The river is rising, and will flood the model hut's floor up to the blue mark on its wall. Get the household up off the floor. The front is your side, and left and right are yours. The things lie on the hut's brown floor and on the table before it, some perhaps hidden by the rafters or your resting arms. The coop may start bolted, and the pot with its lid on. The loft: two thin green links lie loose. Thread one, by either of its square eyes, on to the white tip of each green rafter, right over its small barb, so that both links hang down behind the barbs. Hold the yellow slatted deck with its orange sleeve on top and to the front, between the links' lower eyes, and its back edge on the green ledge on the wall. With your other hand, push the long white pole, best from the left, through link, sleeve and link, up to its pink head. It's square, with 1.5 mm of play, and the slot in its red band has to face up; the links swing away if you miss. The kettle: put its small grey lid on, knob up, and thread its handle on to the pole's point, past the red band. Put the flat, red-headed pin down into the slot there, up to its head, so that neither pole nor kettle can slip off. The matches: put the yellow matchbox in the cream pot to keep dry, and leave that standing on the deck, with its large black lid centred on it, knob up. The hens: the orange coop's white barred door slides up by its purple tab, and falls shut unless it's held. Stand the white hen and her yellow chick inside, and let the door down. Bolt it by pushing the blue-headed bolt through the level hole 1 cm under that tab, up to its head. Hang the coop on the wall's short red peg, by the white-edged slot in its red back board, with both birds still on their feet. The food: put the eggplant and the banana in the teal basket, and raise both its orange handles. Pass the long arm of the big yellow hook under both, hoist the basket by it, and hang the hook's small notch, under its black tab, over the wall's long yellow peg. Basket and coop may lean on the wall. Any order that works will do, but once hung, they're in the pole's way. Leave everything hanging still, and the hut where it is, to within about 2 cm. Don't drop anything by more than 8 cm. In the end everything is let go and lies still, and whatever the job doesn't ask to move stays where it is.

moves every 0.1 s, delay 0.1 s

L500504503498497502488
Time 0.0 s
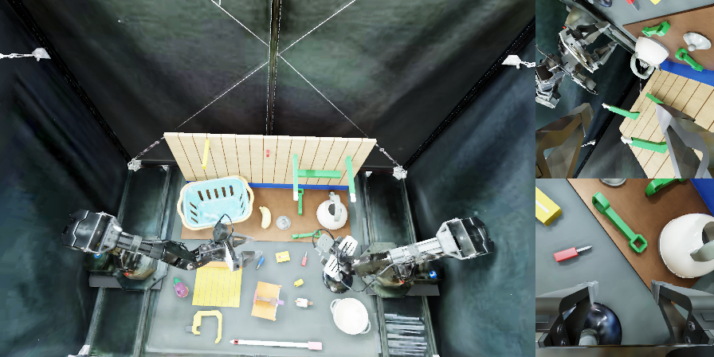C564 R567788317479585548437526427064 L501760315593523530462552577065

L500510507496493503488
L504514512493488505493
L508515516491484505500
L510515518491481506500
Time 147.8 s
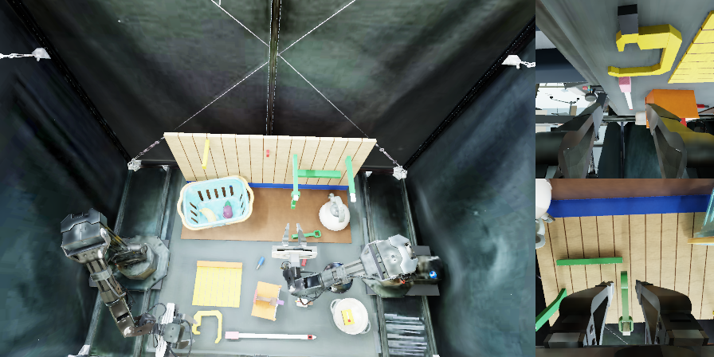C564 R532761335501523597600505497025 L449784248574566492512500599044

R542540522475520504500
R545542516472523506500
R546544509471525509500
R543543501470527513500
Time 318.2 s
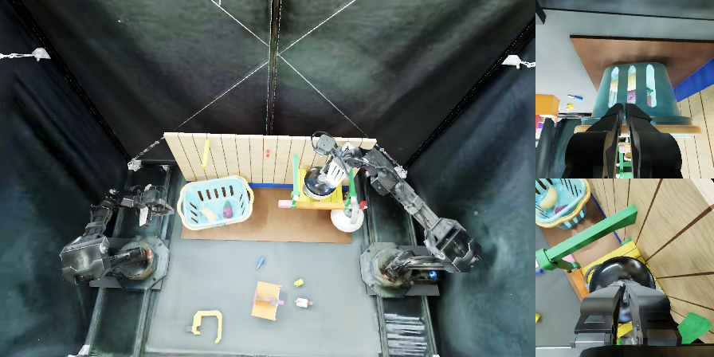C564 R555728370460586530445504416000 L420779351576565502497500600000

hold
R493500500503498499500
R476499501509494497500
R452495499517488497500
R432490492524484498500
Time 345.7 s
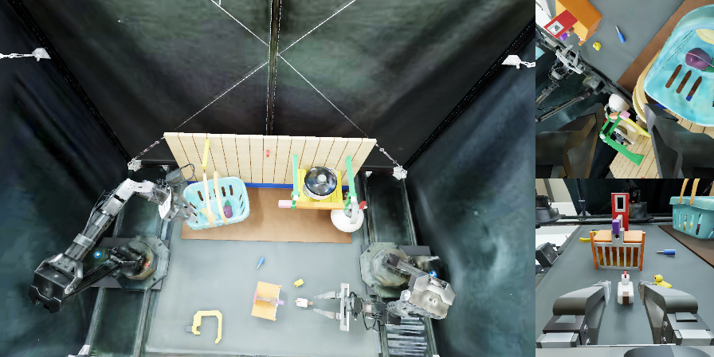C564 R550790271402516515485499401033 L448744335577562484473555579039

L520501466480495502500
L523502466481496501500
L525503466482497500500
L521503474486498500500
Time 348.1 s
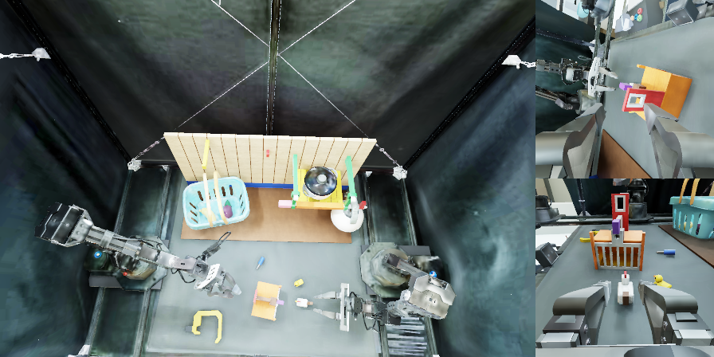C564 R550790271402516515485499401033 L484757274581549469445582485039

L488528475492486512500
L485527479493486512500
L483527482494486512500
L481525485494486512500
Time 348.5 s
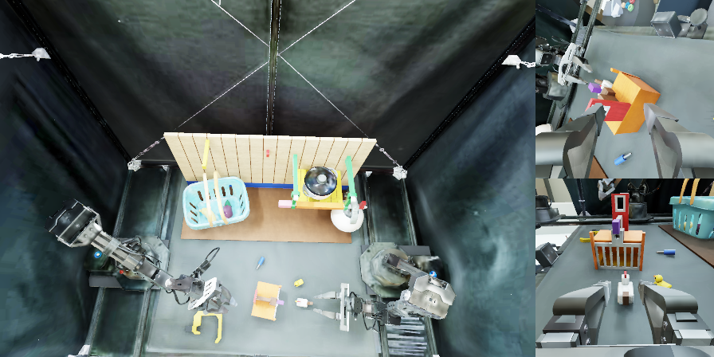C564 R550790271402516515485499401033 L480767265578559477437570465039

L480523487494486512500
L479520488494485512500
L478519489494485512500
L478517490493484511500
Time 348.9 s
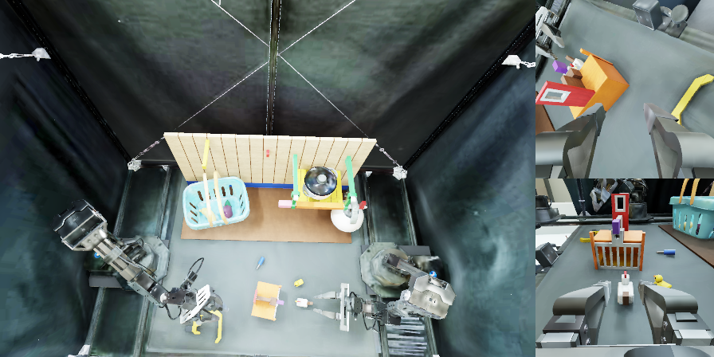C564 R550790271402516515485499401033 L472776261570570487435555448039

L477515491493484511500
L477514492494484510500
L476513492493484510500
L476512492493484510500
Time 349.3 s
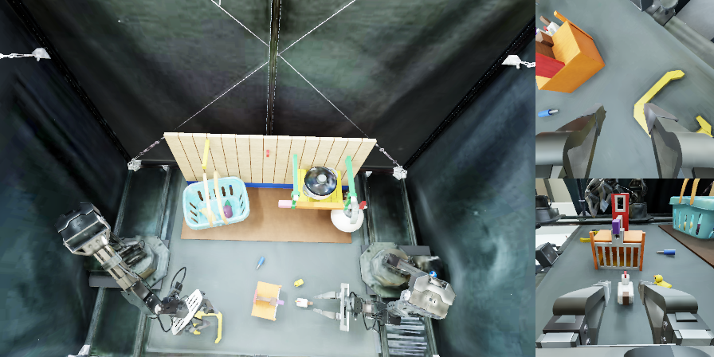C564 R550790271402516515485499401033 L463783259561579495441541430039

L476511492493484510500
L477510493493484510500
L476510493493484509500
L477508493493484509500
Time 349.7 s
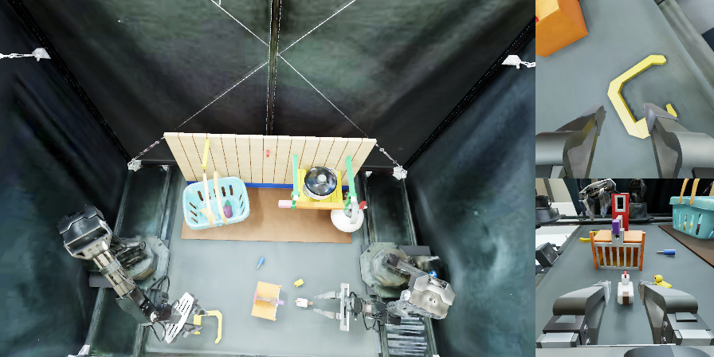C564 R550790271402516515485499401033 L454788258551586500454527416039

L477508492493484509500
L478507492493483509500
L480505492492483508500
L487502493495489505500
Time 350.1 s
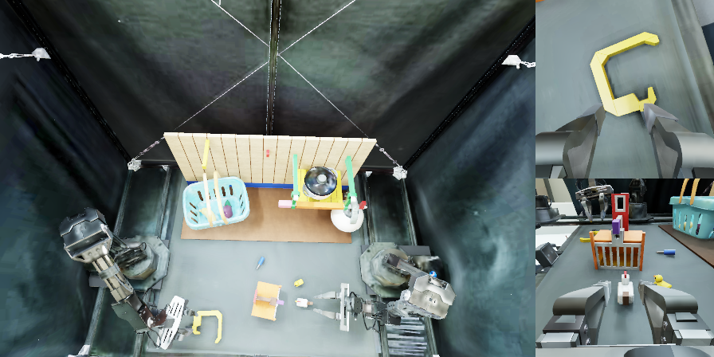C564 R550790271402516515485499401033 L446792256539592503471515405039

L489501494495491504500
L490501493495490504500
L490501493495490504500
L494500495497494502500
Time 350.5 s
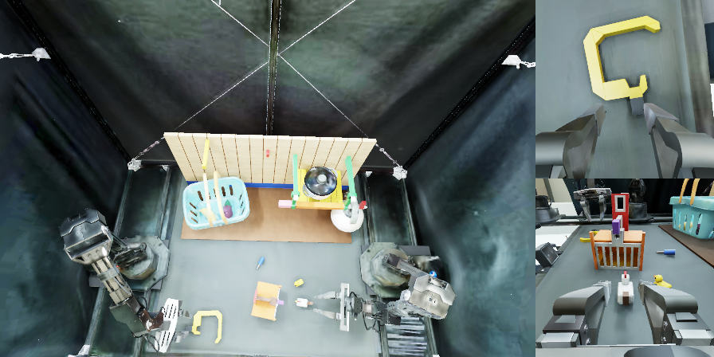C564 R550790271402516515485499401033 L441793254533594502485508402039

L495500495497495501500
L495500495496494502500
L495500494495493502500
L497499495497495501500
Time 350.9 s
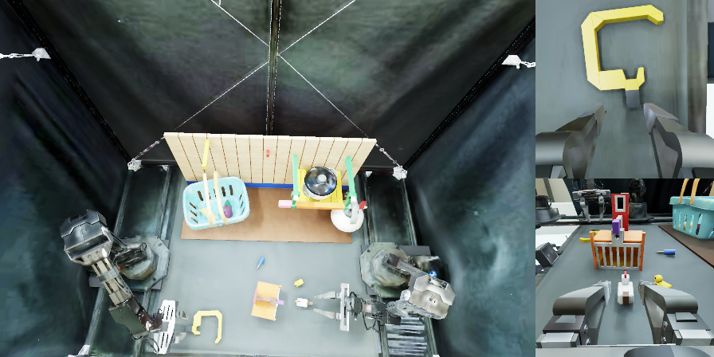C564 R550790271402516515485499401033 L438794254529596502493504400039

L498500495497495501500
L498501494497495501500
L499501494497497500500
L501499496
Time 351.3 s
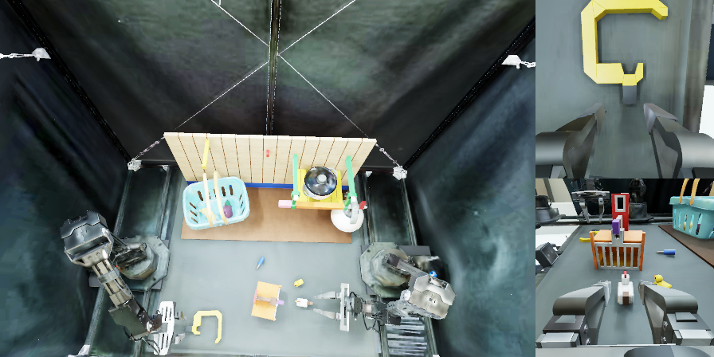C564 R550790271402516515485499401033 L437795253526597501500501400039

L501498497
L501497498
hold
L501498499
L501498498
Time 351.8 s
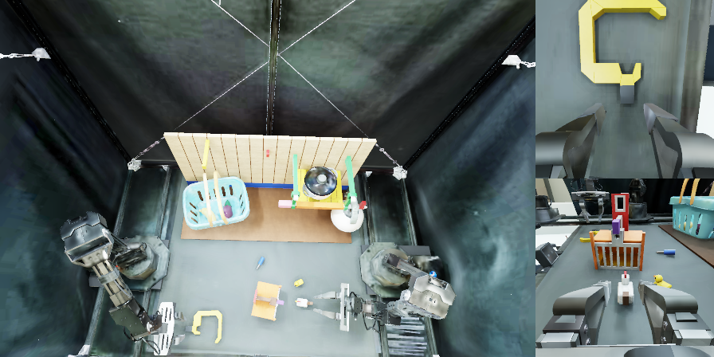C564 R550790271402516515485499401033 L437795252526596500501500400039

hold
L504509499
L509528500
L510536502
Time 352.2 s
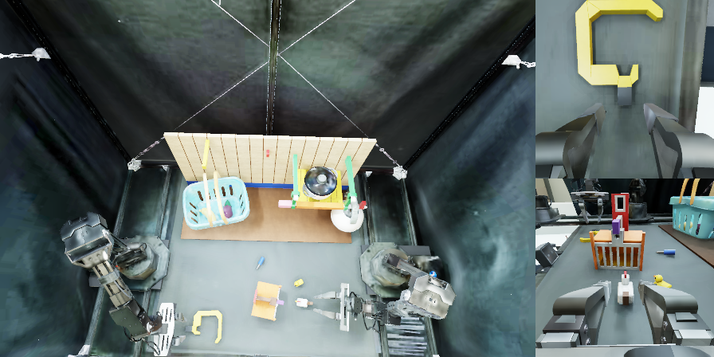C564 R550790271402516515485499401033 L437796251527596499500499400039

L506526505
L502512505
L499506506
L499504507
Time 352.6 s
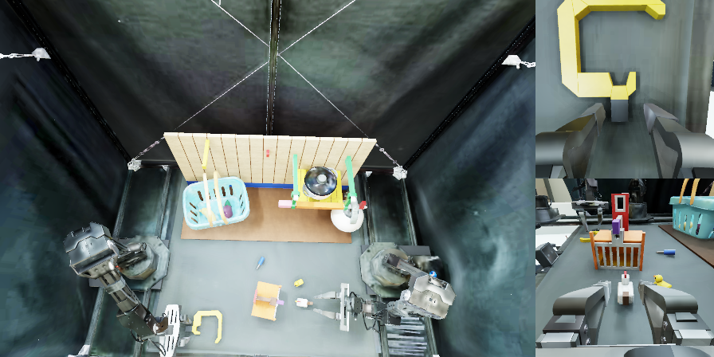C564 R550790271402516515485499401033 L440803250528596498499498400039

L499504506
L500504506
L500502504
L500502503
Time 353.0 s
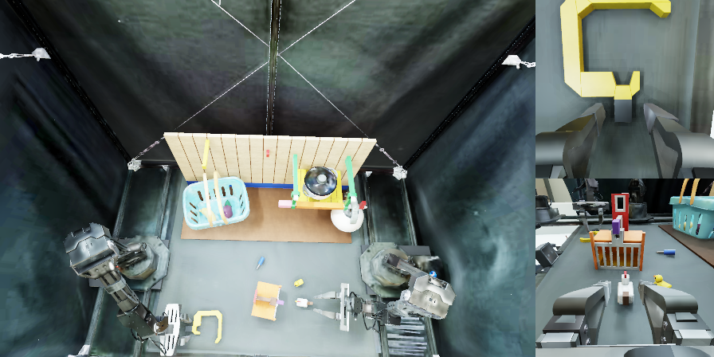C564 R550790271402516515485499401033 L440804251527596499500499400039

L500501502
hold
hold
hold
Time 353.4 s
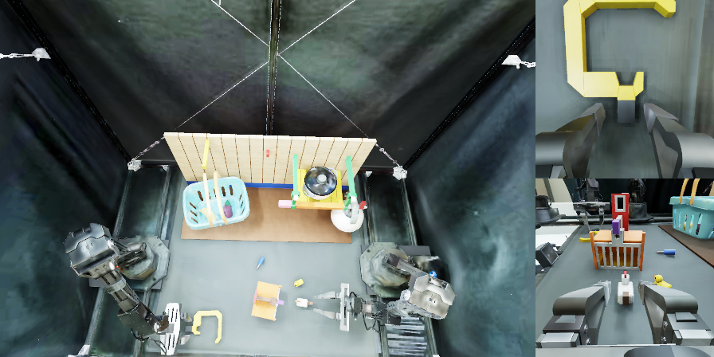C564 R550790271402516515485499401033 L440804252527596499500499400039

L500500500500500500461
L500500500500500500461
L500500500500500500475
L500500499500500500484
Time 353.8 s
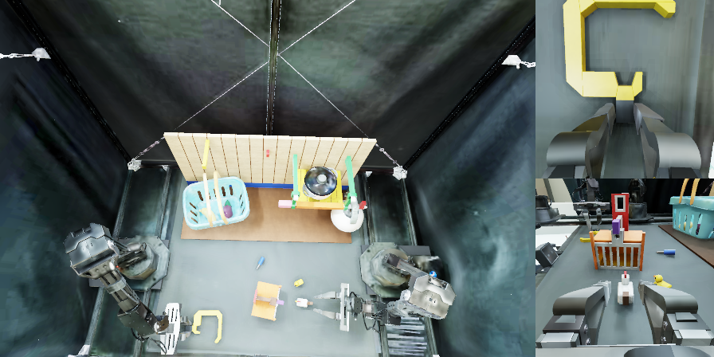C564 R550790271402516515485499401033 L440804252527596499500499400018

L500500499500500500484
L500500500500500500484
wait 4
L500492500
L500484500
L500478499
L502474496
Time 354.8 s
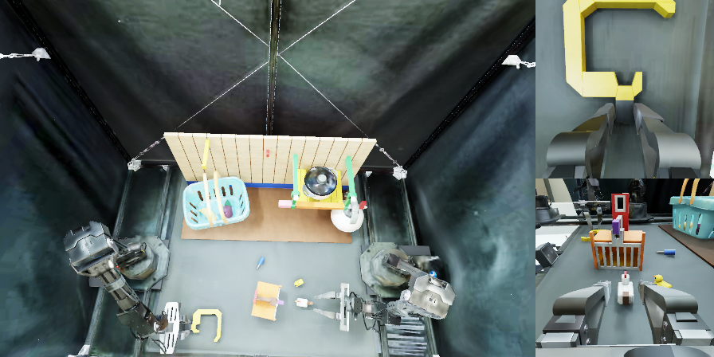C564 R550790271402516515485499401033 L439803253526596501501501400018

L505473504502501500490
L509471512504503502490
L515468528509506504490
L520464538512509505490
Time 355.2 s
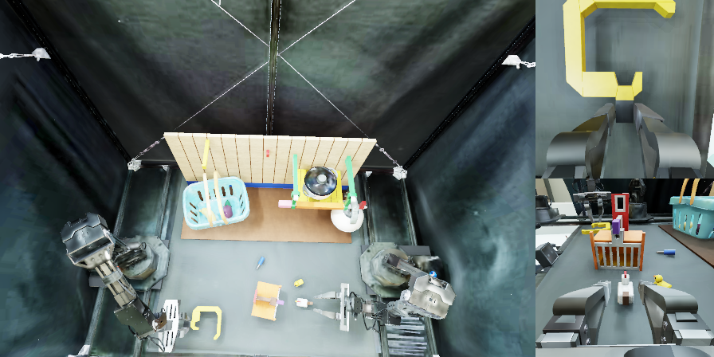C564 R550790271402516515485499401033 L441795257524597505496506400018

L523462543514511506490
L524463543514512506490
L525463543514513506490
L526462544515513505490
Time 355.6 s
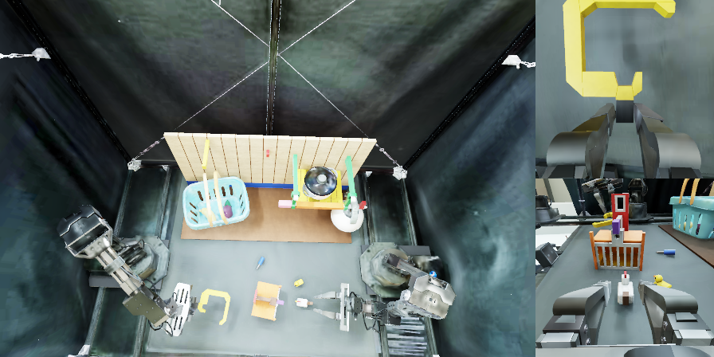C564 R550790271402516515485499401033 L448783272517597519480523405018

L528461545515513505490
L528461547515513506490
L528460548516512506490
L528460550516512506490
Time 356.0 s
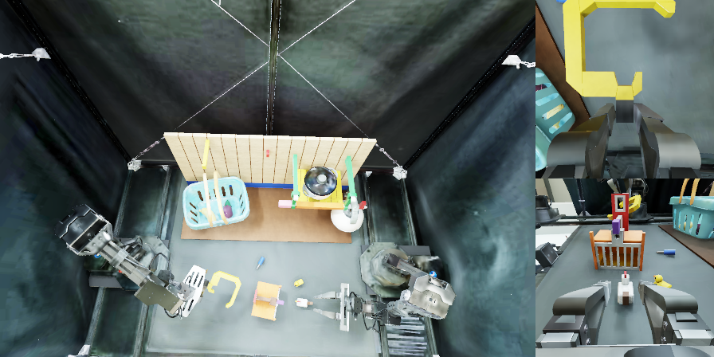C564 R550790271402516515485499401033 L457771288513593534461537416018

L527461551517511507490
L526461553518510507490
L524461553518509508490
L523461553518509509490
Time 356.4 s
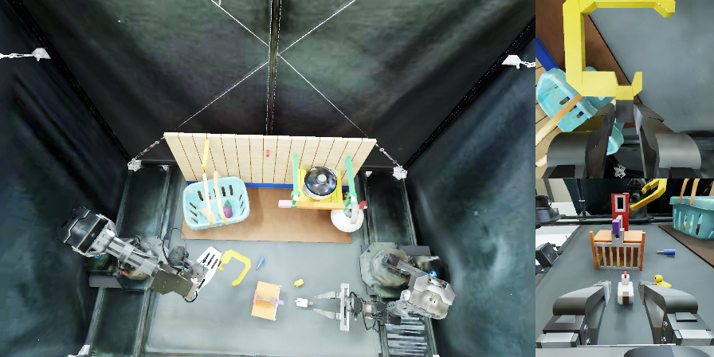C564 R550790271402516515485499401033 L466759305510586551445547431018

L522461553518507510490
L520462552518507510490
L517465547517505510490
L515469541515504509490
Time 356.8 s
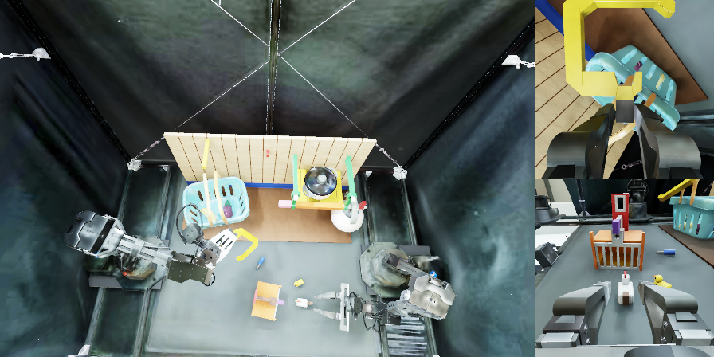C564 R550790271402516515485499401033 L473748323505575566431551448018

L512474533513503508490
L511474534512503509490
L511473535513503510490
L509476531511502508490
